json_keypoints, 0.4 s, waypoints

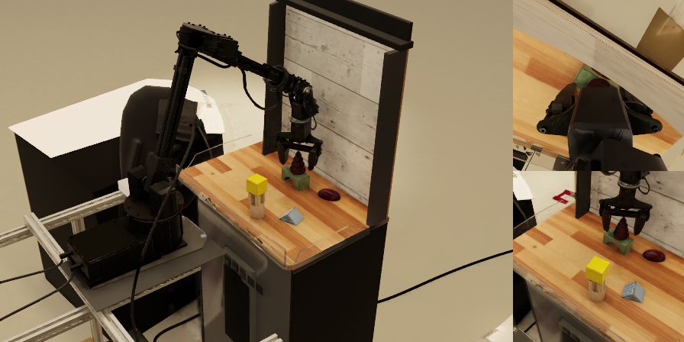R 351 30 57, 1 -1 -100, 50 -86 1, 51. Camera -432 -883 775, 51 68 -53, 80 -60 0
{"arm": {"points": [349.8, 30.7, 177.2, 333.2, 60.9, 56.8, 369.0, -0.8, 57.5]}}

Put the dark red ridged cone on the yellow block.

{"arm": {"points": [348.1, 32.5, 172.4, 344.6, 40.5, 52.3, 354.7, 23.2, 52.5]}}
